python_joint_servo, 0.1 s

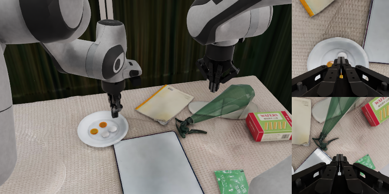R joints 7 -12 -8 -144 -5 131 0, 438 -263 228, -1 -3 -100, -68 -73 3, 1. L joints -13 26 -8 -119 9 143 8, 543 37 81, -1 4 -100, -99 -15 1, 1. Camera -184 72 726, 77 -15 -62, -20 -98 0
right.servo_j([0.116, -0.218, -0.132, -2.519, -0.081, 2.290, 0.004])
right.gripper.move(0.001)
left.servo_j([-0.230, 0.451, -0.148, -2.070, 0.152, 2.489, 0.147])
left.gripper.move(0.001)

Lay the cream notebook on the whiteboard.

right.servo_j([0.129, -0.021, -0.154, -2.384, -0.090, 2.362, -0.248])
right.gripper.move(0.000)
left.servo_j([-0.284, 0.531, -0.120, -1.951, 0.151, 2.433, 0.014])
left.gripper.move(0.000)
